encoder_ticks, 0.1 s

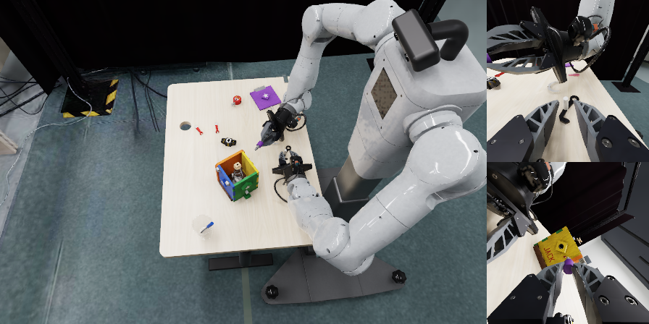R joints -57 -32 -22 -78 -26 -25 -70, 304 -177 100, 64 77 -1, 39 -32 86, 18. L joints 44 -67 31 -78 -43 -26 1, 207 -158 30, 3 -95 -32, -100 -3 1, 25. Camera 428 470 1071, -4 -50 -86, -100 9 0
1401,1688,1794,1156,1754,1766,1249,18,2551,1281,2399,1161,1563,1747,2055,25

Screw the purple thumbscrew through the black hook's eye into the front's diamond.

1401,1688,1794,1156,1754,1766,1249,0,2555,1270,2396,1171,1559,1748,2054,26
